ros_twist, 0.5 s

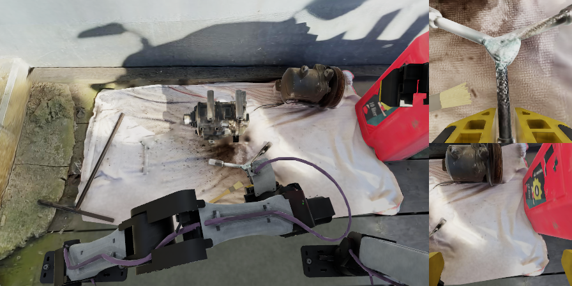R 271 -361 315, 47 -2 -88, -4 -100 0, 94. L 183 -111 7, 60 17 -78, 28 -96 0, 13. Camera 10 2 710, 40 -1 -92, -2 -100 0

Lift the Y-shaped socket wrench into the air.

right_twist: {linear: {x: 0.000, y: 0.000, z: 0.000}, angular: {x: 0.00, y: 0.00, z: 0.00}}
right_gripper: {position: 0.094}
left_twist: {linear: {x: 0.024, y: 0.003, z: -0.002}, angular: {x: 0.01, y: 0.00, z: 0.01}}
left_gripper: {position: 0.019}
